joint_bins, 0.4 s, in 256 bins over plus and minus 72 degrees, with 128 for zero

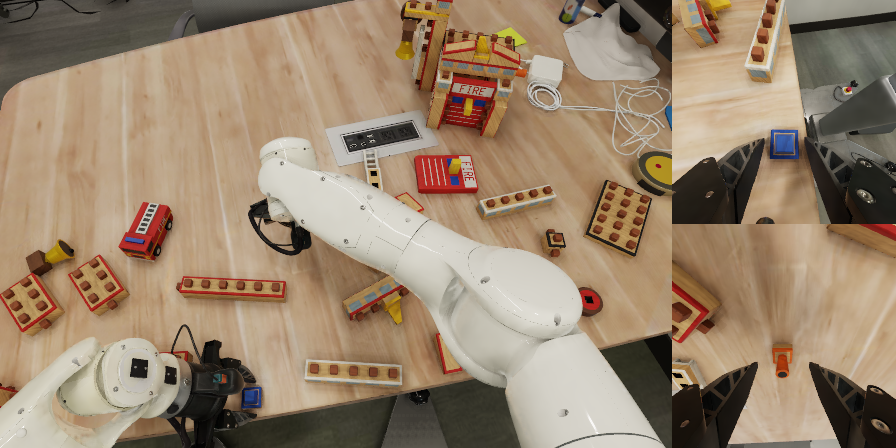R joints -23 -77 15 -52 -63 -42 56, 614 -74 64, 38 -2 -93, 4 100 0, 59. L joints 55 -39 -28 -105 -4 28 -60, 308 68 15, -10 -49 -87, -98 18 1, 48. Camera 171 -46 744, 50 -12 -86, -24 -97 0

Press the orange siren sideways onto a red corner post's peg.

128 117 122 153 117 127 107 169 128 128 128 128 128 128 128 139
